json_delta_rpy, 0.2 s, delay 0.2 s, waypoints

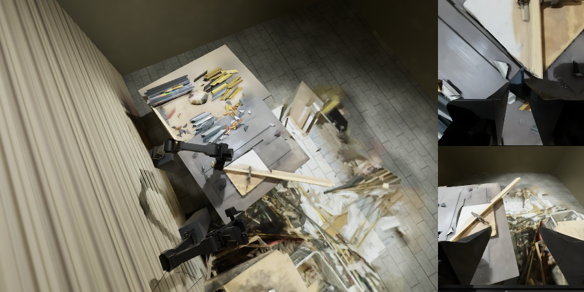R 356 -314 326, 77 -4 -64, -3 -100 2, 86. L 415 62 127, 24 -18 -95, -61 -79 0, 26. Camera 296 -107 1340, 10 22 -97, 91 -42 0

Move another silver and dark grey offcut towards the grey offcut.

{"right": {"position": {"x": 0.0, "y": 0.3, "z": 0.0}, "rotation": {"roll": 0.0, "pitch": 0.0, "yaw": 0.1}}, "left": {"position": {"x": -51.5, "y": -37.2, "z": -1.3}, "rotation": {"roll": -0.4, "pitch": 0.1, "yaw": 11.6}, "grip": 0.25}}
